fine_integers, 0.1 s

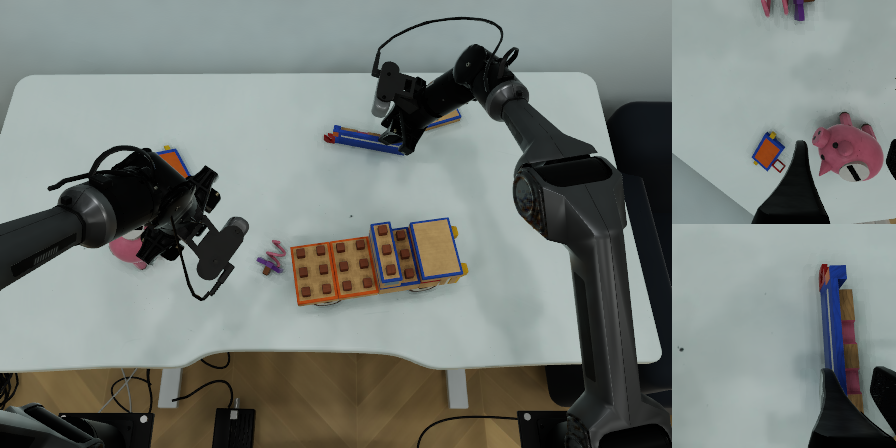R 526 -93 68, 11 50 -86, 98 -20 1, 28. L 295 208 171, 22 7 -97, -82 55 -15, 58. Camera -3 6 854, 40 -1 -92, 0 -100 1
52575,-9332,6784,-21292,-17345,-5963,2816,29454,20811,17076,-13810,25608,-702,5832

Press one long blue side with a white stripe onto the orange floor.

52696,-8344,5585,-21147,-17369,-5946,2790,29449,20814,17078,-13818,25601,-682,5852
